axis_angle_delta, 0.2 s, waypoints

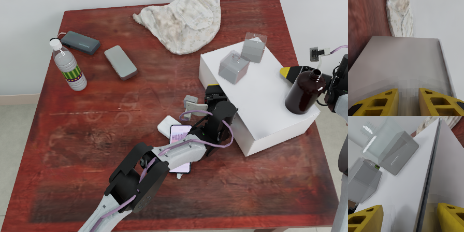R 599 -310 131, 51 85 -11, 54 -42 -73, 54. L 559 -76 95, 99 7 -12, 12 1 99, 20. Camera 4 -14 847, 51 7 -86, 3 -100 -6

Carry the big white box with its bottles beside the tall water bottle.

right position: -1.5 3.0 0.2; rotation: 0.33 0.20 0.92 6.2; gripper: 5.3
left position: -1.3 -2.9 -0.1; rotation: 0.06 0.06 -1.00 8.5; gripper: 2.0
